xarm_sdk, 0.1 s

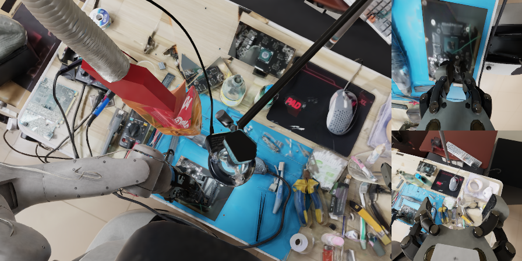R 457 -332 328, 78 25 -58, 30 -95 -1, 121. L 229 68 18, 4 -38 -93, -100 -7 -2, 11. Camera 217 29 1153, 14 7 -99, 43 -90 0
right.set_servo_cartesian([457.3, -332.3, 328.4, -178.7, -54.6, 16.5])
right.set_gripper_position(850)
left.set_servo_cartesian([229.1, 68.4, 17.9, -178.8, -22.2, -86.6])
left.set_gripper_position(76)

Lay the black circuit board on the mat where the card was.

left.set_servo_cartesian([228.0, 68.4, 17.9, -179.4, -22.2, -86.4])
left.set_gripper_position(159)
